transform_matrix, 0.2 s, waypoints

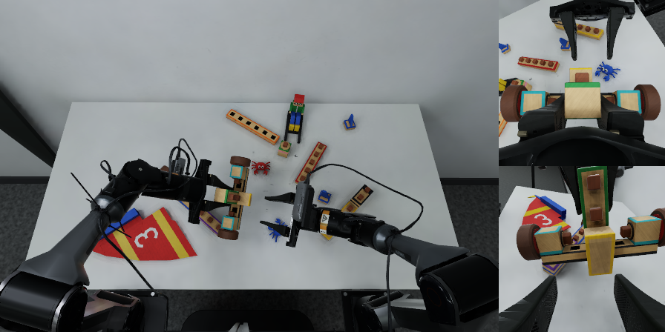R 223 -40 140, 27 90 -33, 95 -19 25, 53. L 248 66 177, 8 -76 -64, -94 17 -31, 31. Camera -4 14 884, 42 -1 -91, 1 -100 1
right matrix: -0.161 0.949 0.271 0.223 0.380 -0.193 0.904 -0.040 0.911 0.249 -0.330 0.140; gripper: 0.053
left matrix: -0.346 -0.935 0.076 0.248 -0.626 0.169 -0.761 0.066 0.699 -0.311 -0.644 0.177; gripper: 0.031

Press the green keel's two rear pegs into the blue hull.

right matrix: -0.135 0.925 0.355 0.255 0.456 -0.259 0.851 -0.043 0.879 0.277 -0.387 0.139
left matrix: -0.391 -0.901 0.190 0.274 -0.693 0.152 -0.704 0.101 0.605 -0.407 -0.684 0.179; gripper: 0.016
